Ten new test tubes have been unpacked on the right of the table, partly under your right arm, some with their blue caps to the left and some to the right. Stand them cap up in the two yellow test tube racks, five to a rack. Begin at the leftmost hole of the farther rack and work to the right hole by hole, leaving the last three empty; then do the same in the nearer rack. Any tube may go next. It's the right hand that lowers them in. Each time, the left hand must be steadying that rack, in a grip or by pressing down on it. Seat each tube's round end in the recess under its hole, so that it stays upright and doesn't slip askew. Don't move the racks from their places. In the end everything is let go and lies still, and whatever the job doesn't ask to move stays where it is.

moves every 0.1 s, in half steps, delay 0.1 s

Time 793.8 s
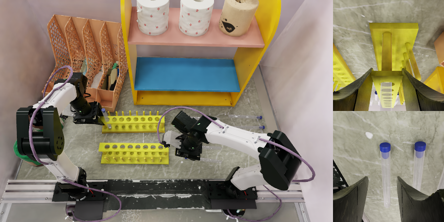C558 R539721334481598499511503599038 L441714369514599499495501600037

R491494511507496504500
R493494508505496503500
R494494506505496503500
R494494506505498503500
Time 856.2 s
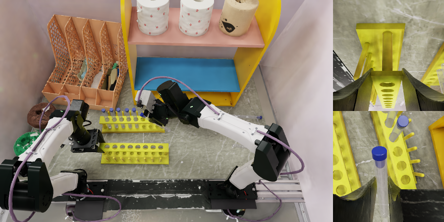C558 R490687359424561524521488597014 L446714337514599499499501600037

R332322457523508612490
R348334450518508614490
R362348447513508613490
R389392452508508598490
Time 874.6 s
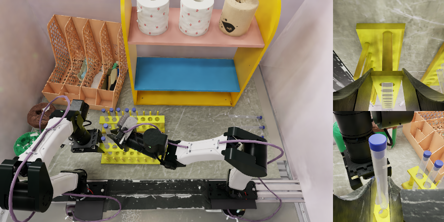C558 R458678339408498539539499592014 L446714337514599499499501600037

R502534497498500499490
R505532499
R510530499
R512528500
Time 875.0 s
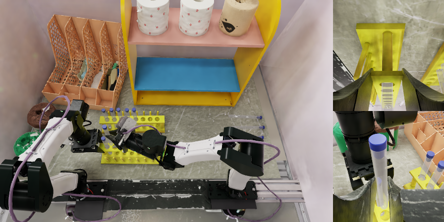C558 R457679339408497539539499592014 L446714337514599499499501600037

R512528500
R512530500497502493490
R512532500497502493490
R510536499497502493490
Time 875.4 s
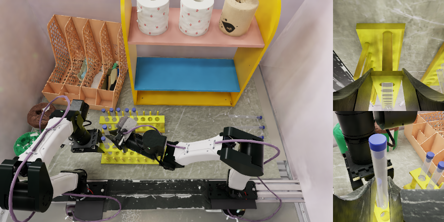C558 R457679339408496539539499592014 L446714337514599499499501600037

R506536501497502493490
R499532502499502495490
R495530504499502495490
R498536503500502500490
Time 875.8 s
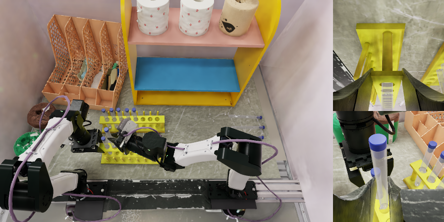C558 R458685339408500539539498592014 L446714337514599499499501600037

R501542503500502504490
R503556502500502507490
R504562500500502507490
R503556502502502508490
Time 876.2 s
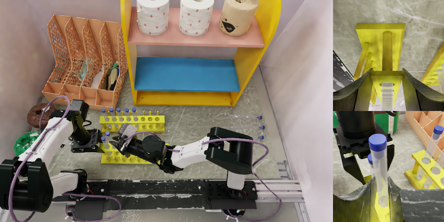C558 R458694339408502539539498592014 L446714337514599499499501600037

R502548501502502508490
R502530501502502508490
R501518503500502507490
R503508502
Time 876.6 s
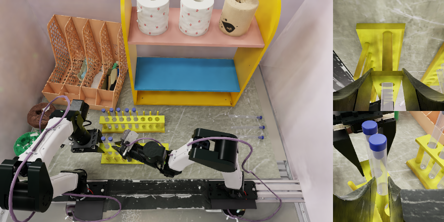C558 R458704338408501539539498592014 L446714337514599499499501600037

R503504502
R502504501
R501504503
R501504503
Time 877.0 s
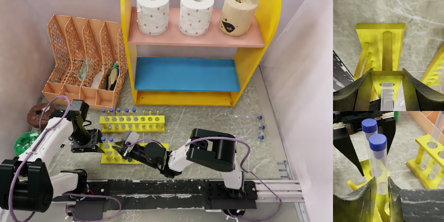C558 R458704338408500539539498592014 L446714337514599499499501600037

R501504503
R501504503
R501504503
R501504503
R502504501
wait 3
R502504501499500497525
R502504501499500497525
R513502498499502495523
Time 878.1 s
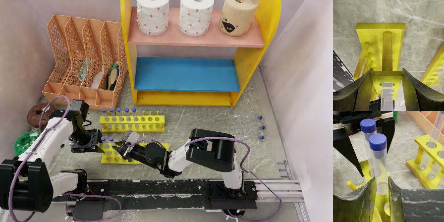C558 R458704339408499540540499592025 L446714337514599499499501600037

R522498495495502492500
R555494494486510489500
R583474494477516488500
R627480518461530483500
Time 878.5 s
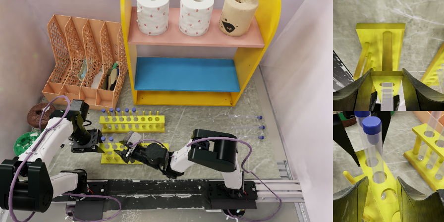C558 R463707338409506542542500591037 L446714337514599499499501600037

R653488544448542482500
R667504564439550482500
R676526581434556478500
R676542576431558479500
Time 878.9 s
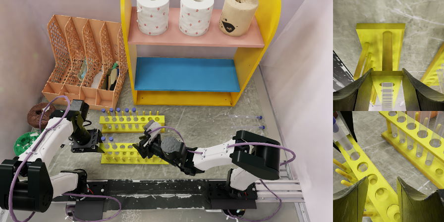C558 R484701345419519555558516580037 L446714337514599499499501600037

R676554564428558480500
R676560553426560483500
R674558545424562487500
R670552533423564493500
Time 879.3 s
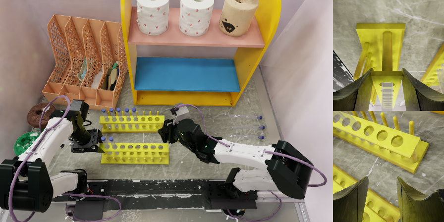C558 R511704360443542570582532547037 L446714337514599499499501600037

R664538527426568499500
R658518516430572504500
R655508507434574509500
R655504495437576511500
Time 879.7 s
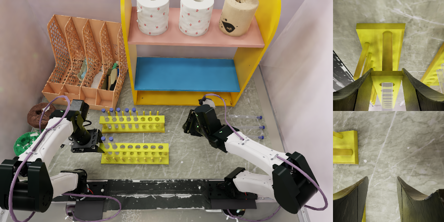C558 R539712368473568568593538498037 L446714337514599499499501600037

R655504487439576512500
R656502478442578511500
R657502473442578511500
R656500466445580514500
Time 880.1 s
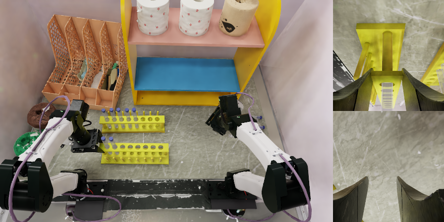C558 R562713370496583556582535454037 L446714337514599499499501600037

R657496464447580515500
R657494461450582517500
R657492461453584516500
R645494469458580515500
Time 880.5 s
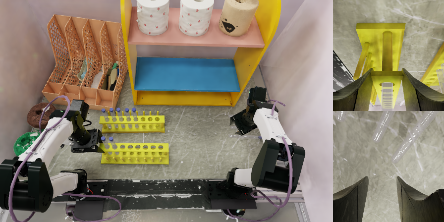C558 R593715367513595528544519412037 L446714337514599499499501600037

R636494472462576512500
R602504482471558508500
R573514488478546505500
R532520486485524505500
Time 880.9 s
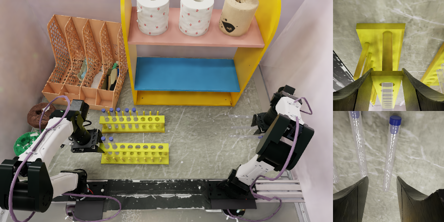C558 R615718366514599506507505400037 L446714337514599499499501600037

R508518486489512503500
R501504491495504501500
R502496489
R500494488
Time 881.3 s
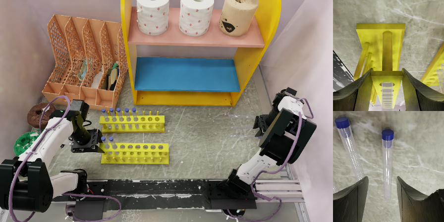C558 R618721366513599501500501400037 L446714337514599499499501600037

R498494487
R498494487
R498496487
R500494488
R499496490
R500494493
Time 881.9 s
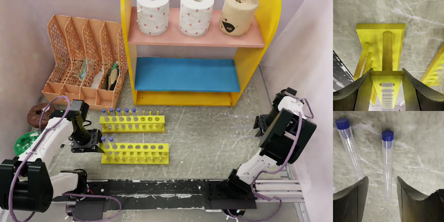C558 R618721365513599501500501400037 L446714337514599499499501600037

R499496495
R499496497
R502496501
R503496502
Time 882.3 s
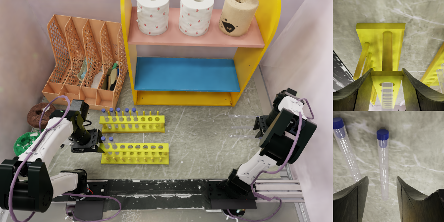C558 R617721364512599499500499400037 L446714337514599499499501600037

R502496504
R502496504
R502496504
R502496504
R502496504
R502496504
R490508508505498510500
R478518513508498521500
R474536512508498529500
R470552510505498531500
R472562504502496527500
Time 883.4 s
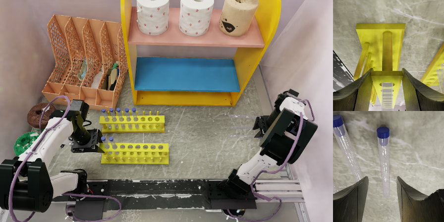C558 R617721364508600501498501400037 L446714337514599499499501600037

R473562498498496522500
R475550492497496517500
R477540488496496514500
R479532488497496512500
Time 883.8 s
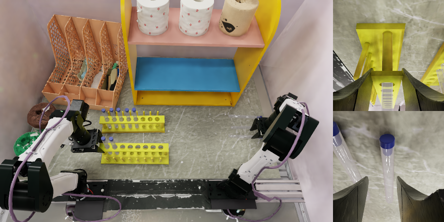C558 R616727366500600502497502400037 L446714337514599499498501600037

R479528488497496510500
R479526488497496510500
R479526488497496510500
R479524488495496511500
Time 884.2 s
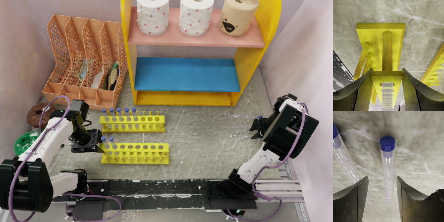C558 R616728366500600502497502400037 L446714337514599499498501600037

R479524488497496510500
R481520489497496510500
R486514492499498506500
R494504499
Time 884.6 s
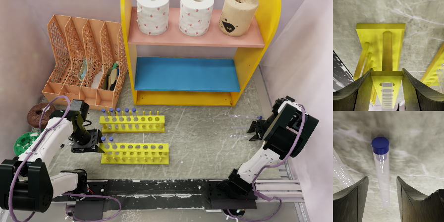C558 R613731364496600500498500400037 L446714337514599499498501600037

hold
hold
hold
hold
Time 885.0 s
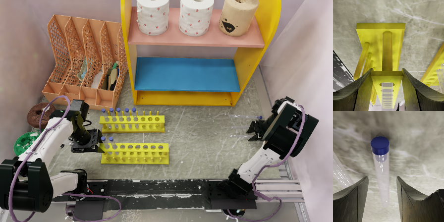C558 R613731364495600501499501400037 L446714337514599499498501600037

hold
R501498498498500499463
R501498498498500499463
R500498500498500499474
R501498498498500499488
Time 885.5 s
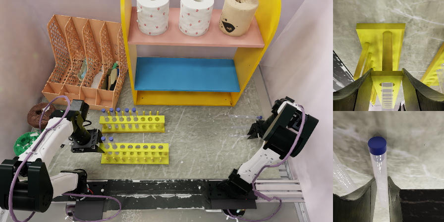C558 R613731364495600501499501400013 L446714337514599499498501600037

R501498498498500499488
R500500500498500499488
R496484495497498501490
R492470490495498504490
R475440499506486501490
R462410512519474500490
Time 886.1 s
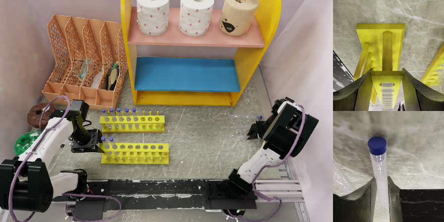C558 R612731362493600498499498400013 L446714337514599499498501600037

R423390535540454492490
R386382550556438489490
R352392551563428489490
R335412541561424492490
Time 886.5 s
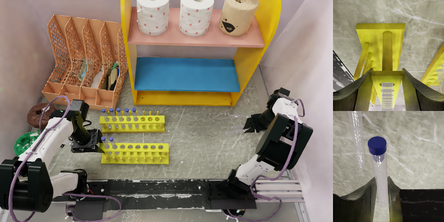C558 R601716366498599514521514403013 L446714337514599499498501600037

R336424539560426494490
R339426545562426493490
R338422547568424492490
R337416546572424492490
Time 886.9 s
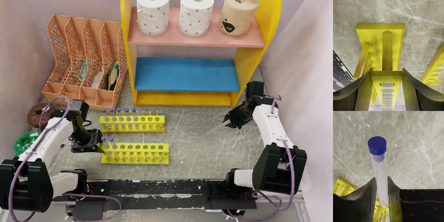C558 R574705369491592537558535426013 L446714337514599499498501600037

R337410542577424493490
R336406539580426495490
R337402530584428497490
R334398523587430499490
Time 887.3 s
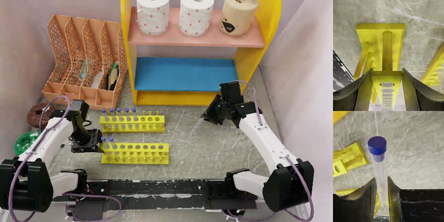C558 R551696371475580554580549465013 L446714337514599499498501600037

R333394509591434501490
R331388501595436506490
R329386485597440510490
R328380475597444514490
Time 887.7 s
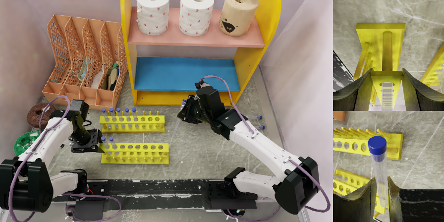C558 R522686366449558564584549522013 L446714337514599499498501600037

R326378463598448520490
R324378454598452524490
R327394442595456525490
R330400432594456526490
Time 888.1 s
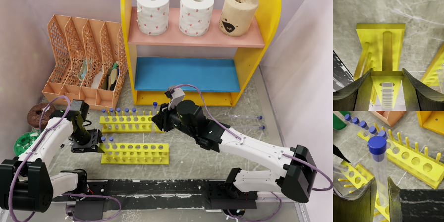C558 R495676355426532560568535565013 L446714337514599499498501600037

R346416430584460527490
R362428431577462528490
R399452451560470525490
R427468465546474521490
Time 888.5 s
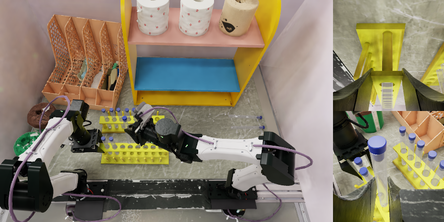C558 R472676342412513546547510588013 L446714337514599499498501600037

R462484482528484515490
R483504490515492509490
R494500491508494510490
R494490494505496510490
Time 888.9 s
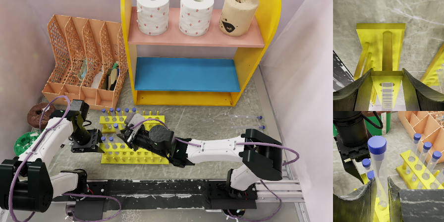C558 R467681340409510541541499591013 L446714337514599499498501600037

R490474494506496513490
R490464494507496516490
R490464494507496516490
R488464493505494515490
